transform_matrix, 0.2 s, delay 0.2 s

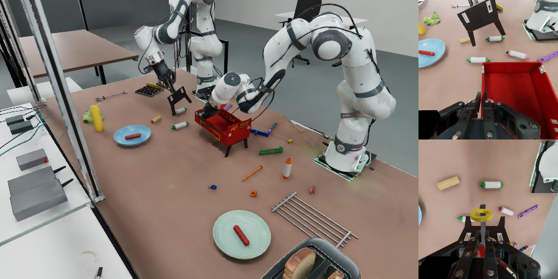R 395 -320 217, -32 26 -91, -95 -4 32, 10. L 380 -52 137, -3 -60 -80, -100 5 0, 5. Camera 1126 908 806, -53 -65 -55, -78 63 0
right matrix: -0.042 -0.947 -0.320 0.395 -0.966 -0.044 0.256 -0.320 -0.256 0.319 -0.912 0.217; gripper: 0.010
left matrix: -0.041 -0.999 -0.030 0.380 -0.797 0.050 -0.601 -0.052 0.602 -0.001 -0.798 0.137; gripper: 0.005

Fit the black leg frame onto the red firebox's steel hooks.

right matrix: -0.047 -0.985 -0.167 0.352 -0.983 0.015 0.185 -0.273 -0.180 0.173 -0.968 0.224; gripper: 0.000
left matrix: -0.040 -0.999 -0.030 0.380 -0.798 0.050 -0.600 -0.052 0.601 0.000 -0.799 0.137; gripper: 0.000
